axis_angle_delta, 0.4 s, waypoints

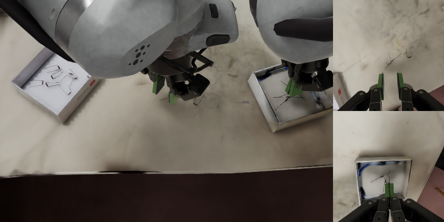R 283 -201 54, -21 -7 -98, -90 -37 22, 1. L 285 9 49, -3 1 -100, -60 -80 1, 27. Camera -14 2 689, 38 1 -93, -1 -100 -2

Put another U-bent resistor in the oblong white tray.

right position: 0.0 -0.6 -1.2; rotation: -0.13 0.93 0.34 2.8; gripper: 0.0
left position: 0.2 -0.4 -2.4; rotation: -0.07 -0.19 0.98 4.7; gripper: 2.8
